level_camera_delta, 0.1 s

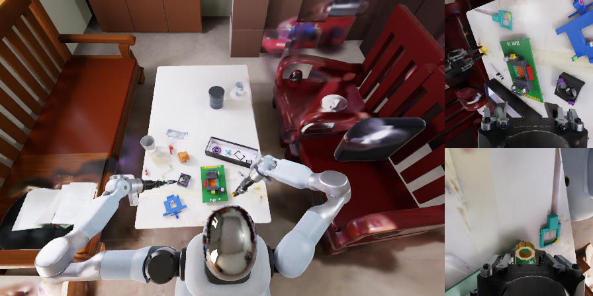R 102 1296 501, -51 84 -20, -29 -39 -88, 31. L -249 1172 516, 71 60 38, -69 69 19, 62. Camera 1383, 2 85 53, 100 -2 0

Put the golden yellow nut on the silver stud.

R494500510507482500469 L500500500500500500501
